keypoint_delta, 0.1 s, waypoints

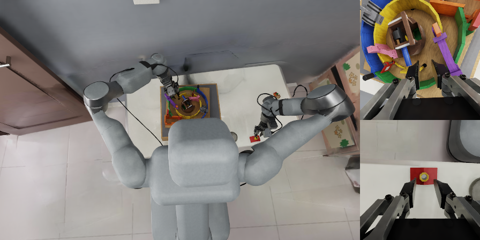R 499 1247 293, 4 96 -26, -99 -1 -17, 34. L -23 1143 521, 31 94 -16, -91 24 -33, 21. Camera 1316, 0 95 31, 100 0 0

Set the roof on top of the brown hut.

R501505499503501502494501502 L500500500495501500503499503
